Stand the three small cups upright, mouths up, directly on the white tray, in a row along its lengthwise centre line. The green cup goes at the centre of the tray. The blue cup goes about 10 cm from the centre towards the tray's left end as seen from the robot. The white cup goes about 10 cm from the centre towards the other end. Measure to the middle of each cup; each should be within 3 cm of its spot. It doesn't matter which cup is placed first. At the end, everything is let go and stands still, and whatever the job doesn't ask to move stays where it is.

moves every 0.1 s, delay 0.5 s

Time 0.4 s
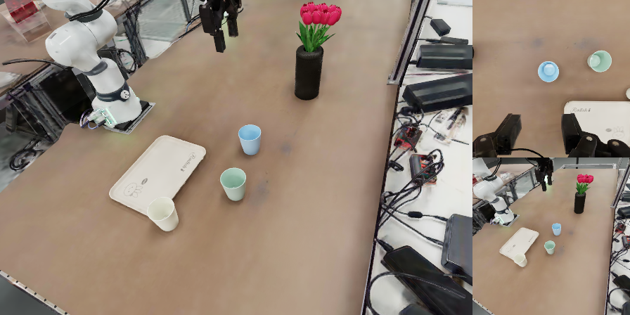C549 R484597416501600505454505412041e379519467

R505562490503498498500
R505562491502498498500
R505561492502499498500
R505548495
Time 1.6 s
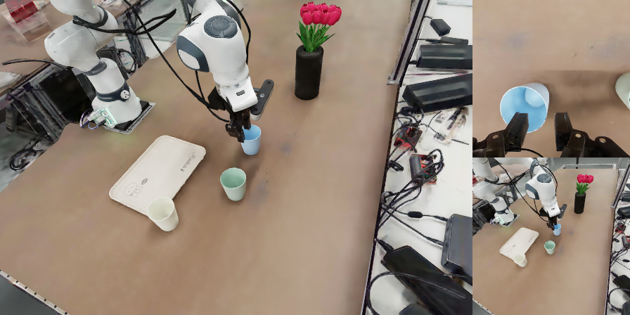C549 R487660407506599513459515410032e398530454

R500529499
R502538499500500500468
R503534501499500499468
R503515502499500499470
R502504501500500500477
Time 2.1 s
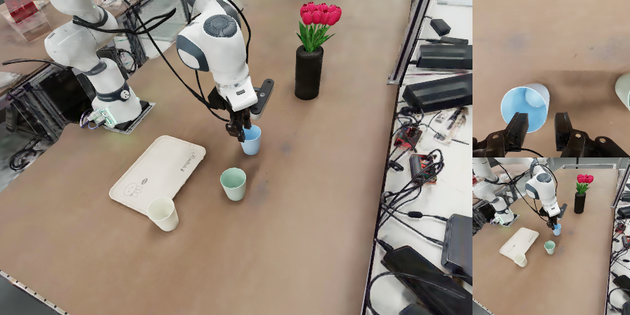C549 R487660408506599514459515410032e399531453

R501499500500500500483
R501499500500500500490
R500489500
R500478500
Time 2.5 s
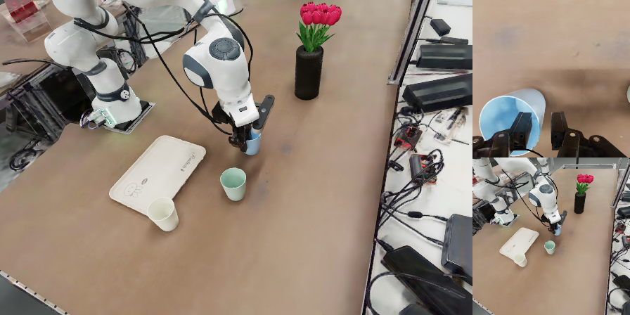C549 R487673408506599513459514410016e403534451

R493468499
R485468497
R488483498
R496496500
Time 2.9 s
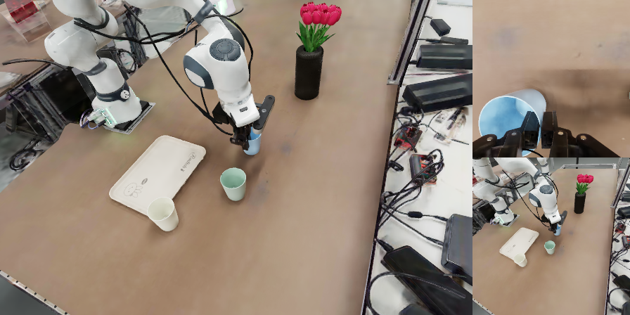C549 R488671408506599513460515410003e402533452

R501504501
R502502499
R501498498
hold
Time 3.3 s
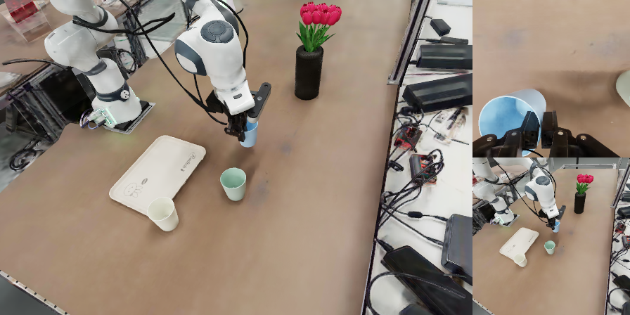C549 R484660407506599514459515410003e398529454

hold
hold
hold
hold
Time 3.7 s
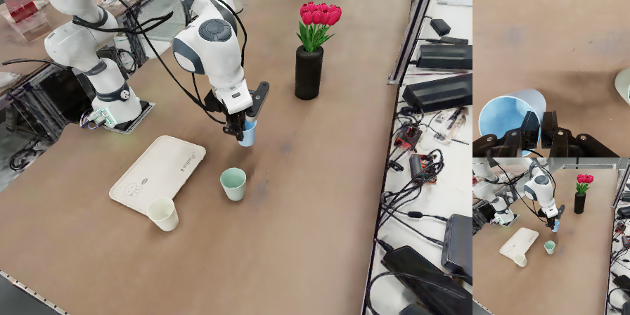C549 R485661407506599513459515410003e397529454

R485498498
R471496495
R449493491
R441491490
R434493495
R435495499
R436500507
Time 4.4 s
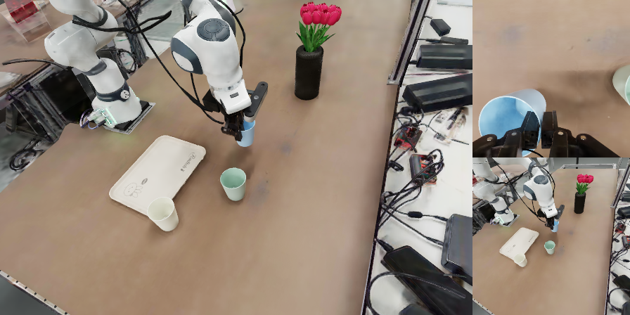C549 R476660406505599514459515410003e391526456

R436503511
R438510515
R441514517
R460526512
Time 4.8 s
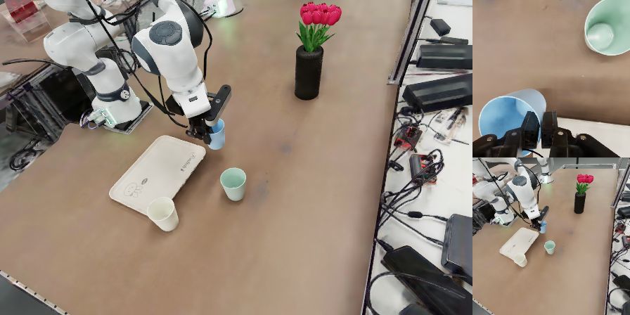C549 R452657404505599514459515410003e378521461

R477533506
R495529500
R500520499
R503506499
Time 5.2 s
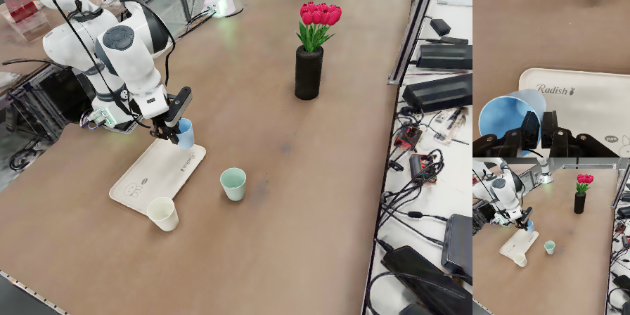C549 R426660410505599514459515410003e366517468

R501501499
R501500499
hold
hold
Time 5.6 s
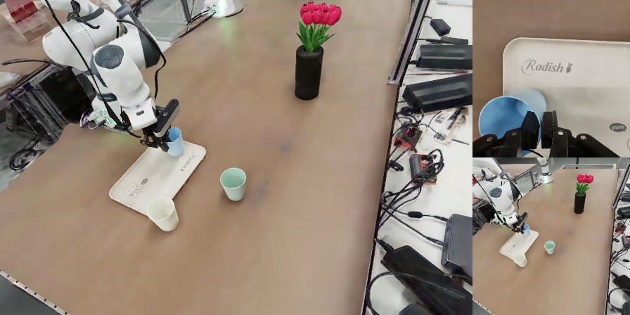C549 R420671411505599513459514410003e367517467

R501500499500500500529
R501500500500500500529
R500484498500500500528
R498469496500500500521
R502456489500500500515
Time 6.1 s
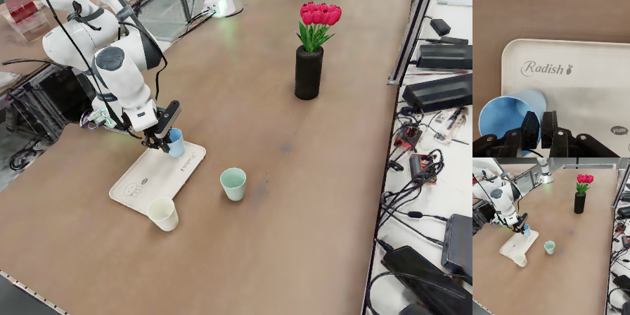C549 R420671411506599513459514410004e367518466

R507457484501500500509
R525470471
R537479462
R545491458
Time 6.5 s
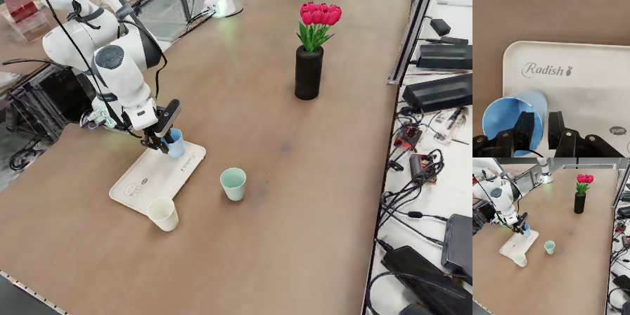C549 R421663410507599513460514410026e364517468

R546495459
R546497458
R546498458
R547503458
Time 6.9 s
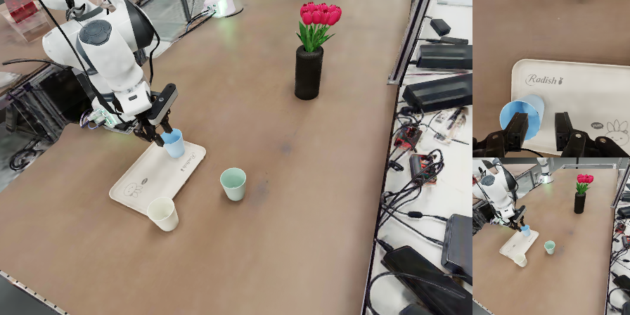C549 R430651399507599513460515410032e364518468

R547505458
R546509459
R544512461
R532517473
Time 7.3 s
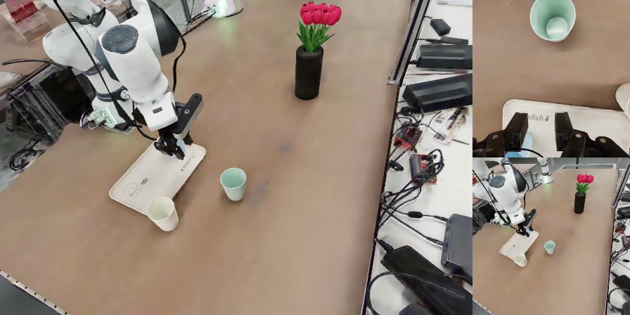C549 R449650382507599513460515410032e381523455

R521519484
R508511495
R503502497
R500497500
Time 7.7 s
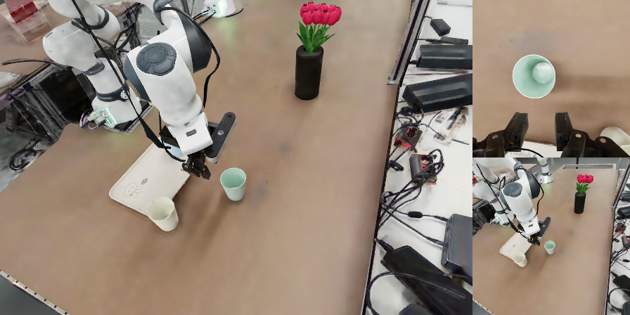C549 R470655364506599513460515410032e397535442

hold
hold
hold
hold
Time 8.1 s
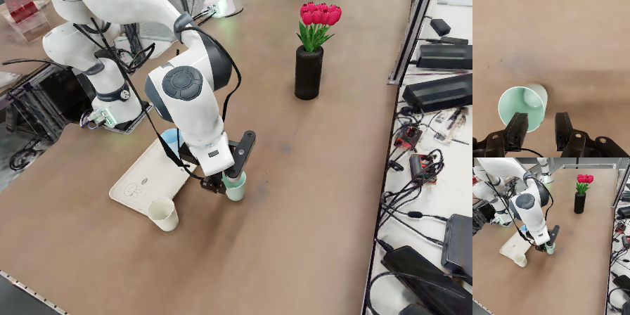C549 R473659361506599514460515410032e402541437

hold
hold
hold
hold
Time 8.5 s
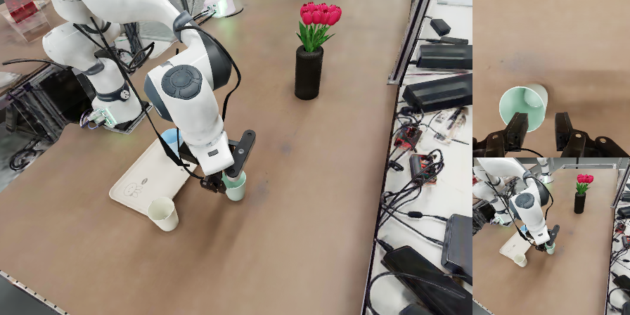C549 R473659361506599514460515410032e402541437

R500515501
R501531502
R503540502499500500468
R505536502499500500468
R503515501500500499470
R502504500500501499477
R501498499500500499483
R501500500500500500490
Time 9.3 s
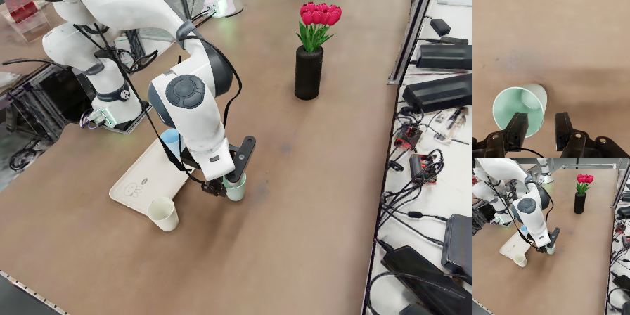C549 R473670362505599514459515410030e403543435

R500490500
R500479499
R494468502
R487467506
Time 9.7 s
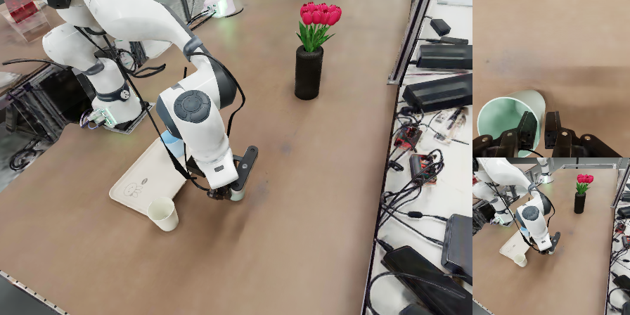C549 R474673363506599514459515410003e405545434

R489483505
R496496502
R502504499
R501502498
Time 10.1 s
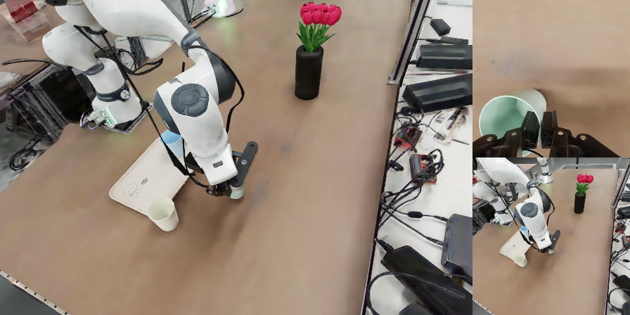C549 R474666363506599514459515410003e403543436

R501499499
hold
hold
hold
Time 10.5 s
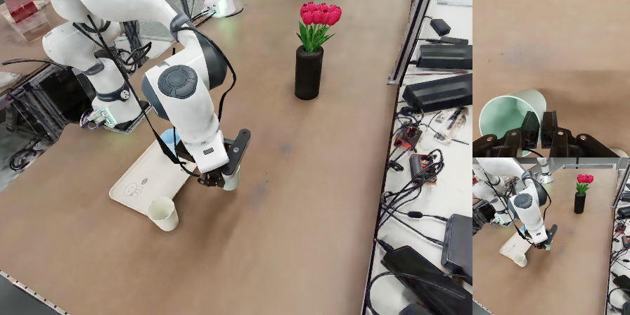C549 R471662364506599514459515410003e400539438

hold
hold
hold
hold
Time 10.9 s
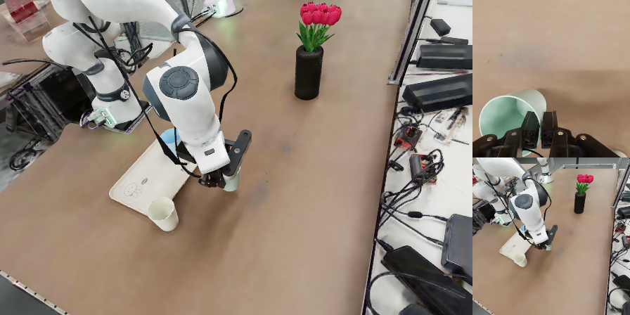C549 R471661364506599514459515410003e400539439

hold
R486497505
R472495511
R451492519
R442491524
R436493526
R437494525
R438499525
R438502525
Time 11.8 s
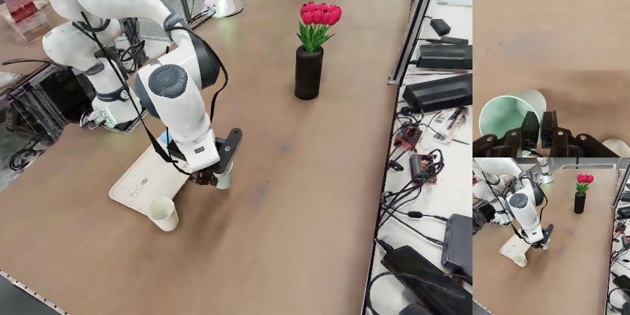C549 R457659369506599514459515410003e392532444

R439509525
R440514523
R458526516
R476533509
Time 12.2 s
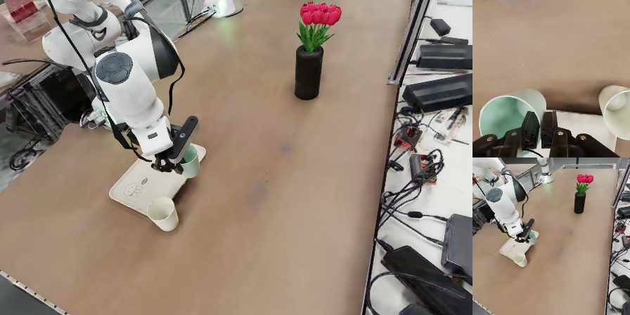C549 R434657378506599515459516410003e379523453

R494529502
R499521499
R502506498
R502501499
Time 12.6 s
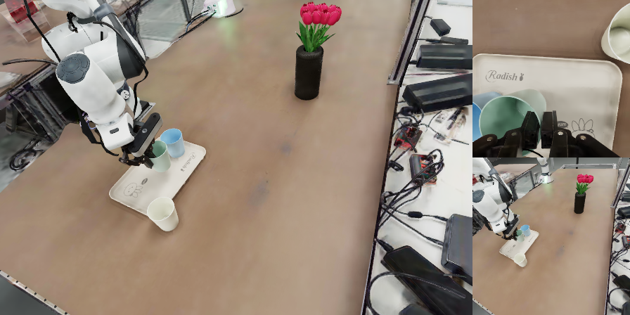C549 R410663388506599514459516410003e369519459

R502500499
R502500499
hold
hold
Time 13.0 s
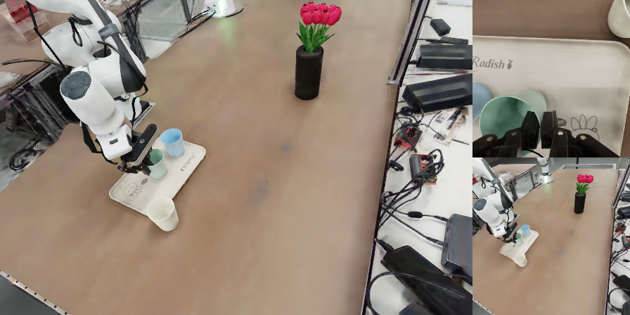C549 R408672389506599514459515410003e371520456

hold
R500500500500500500529
R500500500500500500529
R499482497500500500528
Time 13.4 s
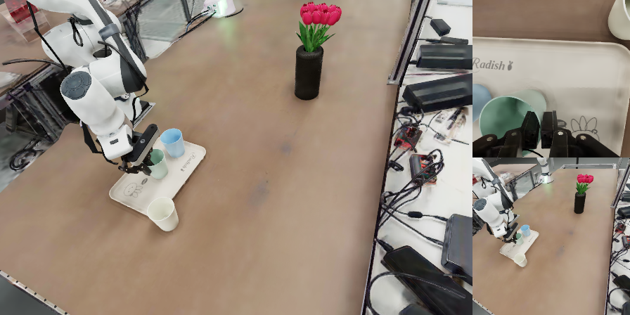C549 R408672389506599514459515410003e372520456

R498465495500500500521
R499451485500500500515
R500453477500500500509
R509471457
R515484444
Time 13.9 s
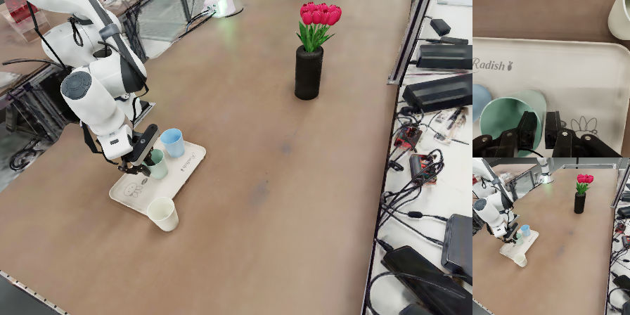C549 R409671388506599513459515410017e370520458

R520497436
R520500436
R518502439
R517506440
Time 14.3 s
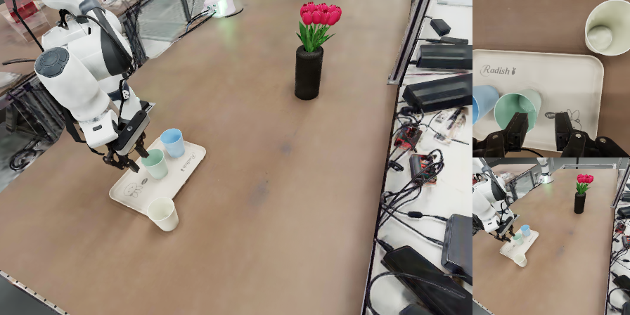C549 R411652374507599512459514410032e370520457

R513516458
R511521476
R504512494
R501501497
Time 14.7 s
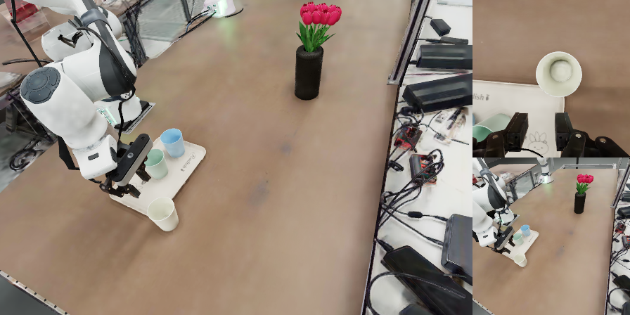C549 R419653348506599512459514410032e381529442

R498495500
R498497501
R499499502
hold
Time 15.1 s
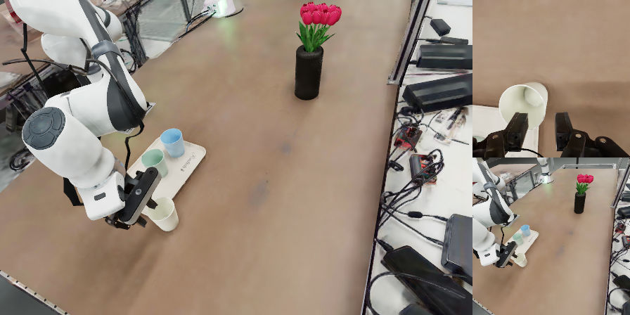C549 R423660339506599513459514410032e387536432

hold
hold
hold
hold
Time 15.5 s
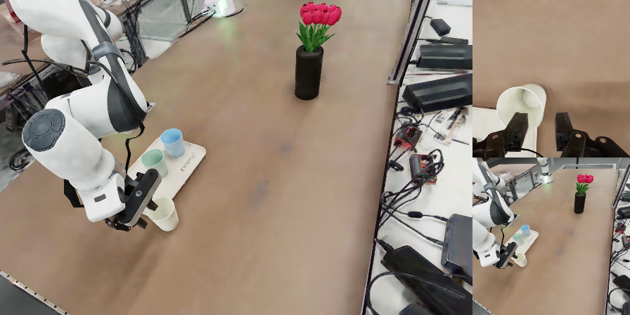C549 R423659339506599513459515410032e387536432

hold
R501515501
R502530503
R503539503500500500468
R504535502500500500468
R503515501500500500470
R502504499500500499477
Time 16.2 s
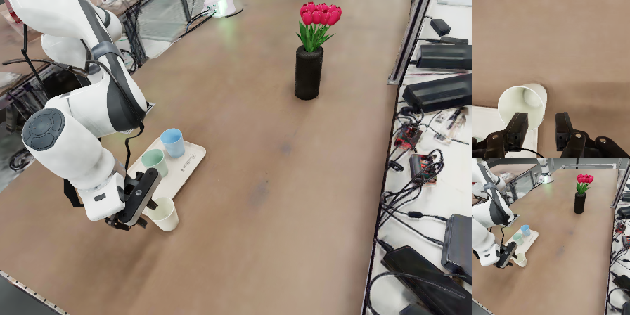C549 R423660339506599514459515410032e388537431

R501499499500500499483
R500500500500500499490
R501490500500500500495
R501479500
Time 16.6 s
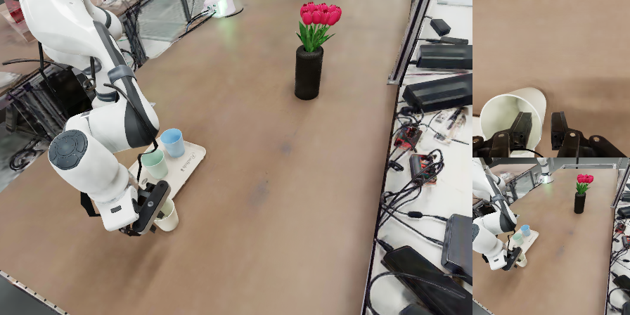C549 R423673341505599514459515410013e390540428

R497467503
R493465507
R494482506
R498496502
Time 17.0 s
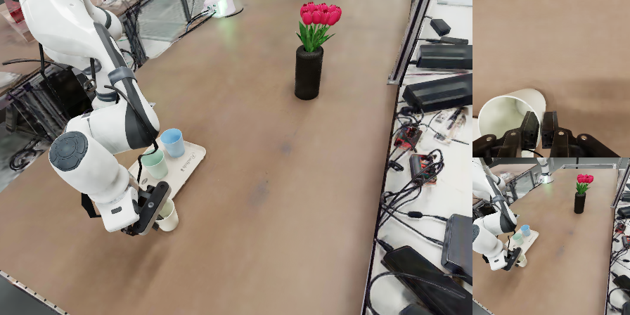C549 R424672341506599514460515410004e390539429

R500505499
R500502497
R500498498
hold
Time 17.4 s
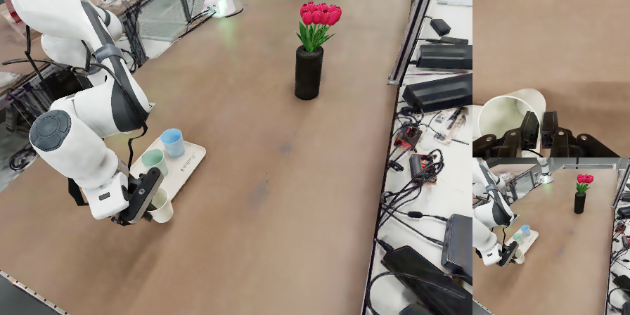C549 R422659342506599514460515410004e387535433

hold
hold
R489498511
R479495521
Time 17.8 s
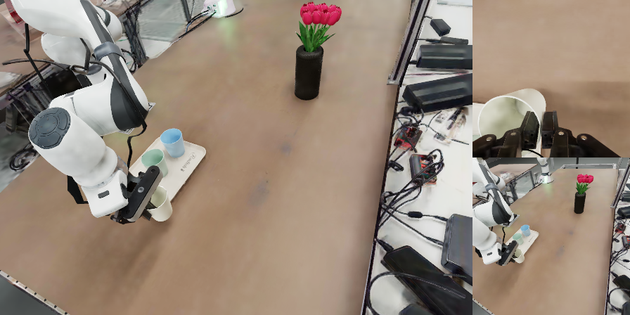C549 R422661342506599514460515410004e387535433

R463493536
R455494542
R454503544
R459510539
R475525524
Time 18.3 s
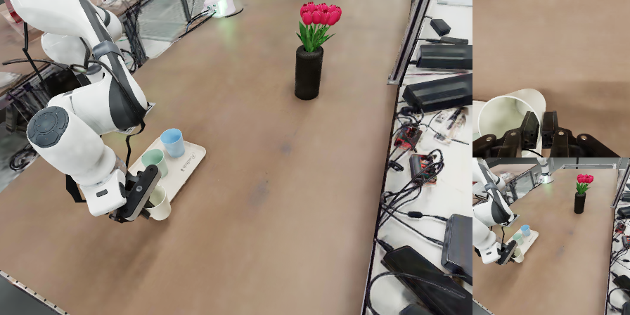C549 R416659348506599514459515410004e382531439

R486535512
R497531501
R501521499
R502505498
